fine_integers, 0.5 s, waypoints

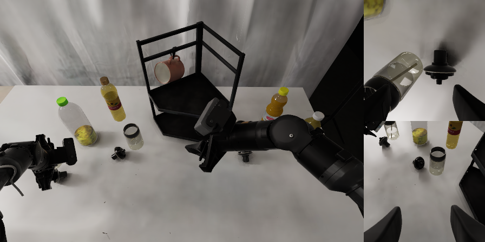R 280 -8 288, 31 72 -61, 92 -40 0, 52. L 283 457 115, 31 32 -89, -87 -29 -41, 68. Camera 2 1 717, 62 5 -79, 5 -100 -3
27959,-779,28773,-20556,-13428,-10036,5209,28306,45657,11466,-22112,15142,-1042,6778

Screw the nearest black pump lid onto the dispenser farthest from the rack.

27965,-779,28782,-20556,-13429,-10040,5338,27341,46752,9131,-21803,15326,-696,6752
